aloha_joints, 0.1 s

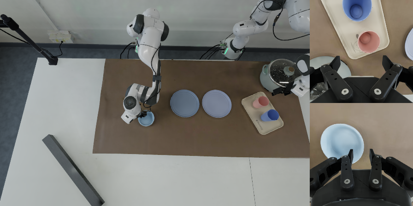R joints 31 34 -42 -89 26 113 -20, 683 -421 100, -1 3 -100, 7 -100 -3, 40. L joints 9 -1 2 -113 -6 110 12, 533 526 209, 1 -10 -100, 7 -99 10, 88. Camera 953 -294 1300, -30 -1 -95, -2 100 0
[0.157, -0.024, 0.032, -1.966, -0.103, 1.925, 0.215, 1.00, 0.538, 0.596, -0.737, -1.557, 0.458, 1.976, -0.356, 0.45]

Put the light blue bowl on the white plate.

[0.157, -0.024, 0.032, -1.966, -0.103, 1.925, 0.215, 1.00, 0.536, 0.606, -0.730, -1.571, 0.466, 2.004, -0.366, 0.46]
